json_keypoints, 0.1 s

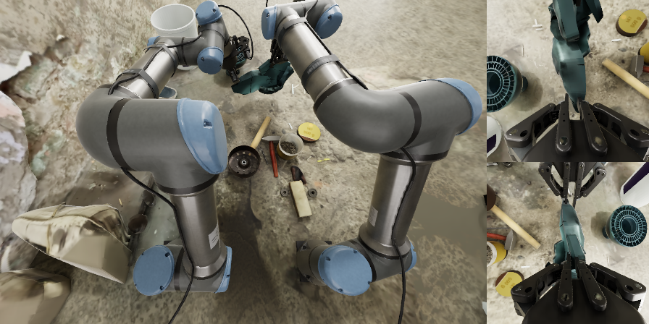R 785 -108 224, 4 32 -95, 95 29 13, 9. L 745 47 167, 16 -25 -95, -96 -27 -9, 18. Camera 77 14 769, 40 0 -92, 0 -100 0
{"right": {"points": [780.2, -146.4, 337.2, 770.6, -112.4, 221.5, 798.5, -103.9, 225.5]}, "left": {"points": [725.3, 77.6, 281.8, 726.5, 41.9, 165.7, 763.3, 52.4, 169.2]}}

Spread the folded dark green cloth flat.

{"right": {"points": [776.6, -154.5, 337.1, 773.5, -111.5, 224.7, 792.8, -106.4, 227.9]}, "left": {"points": [723.0, 75.4, 296.7, 735.6, 50.0, 179.7, 754.9, 54.8, 182.4]}}
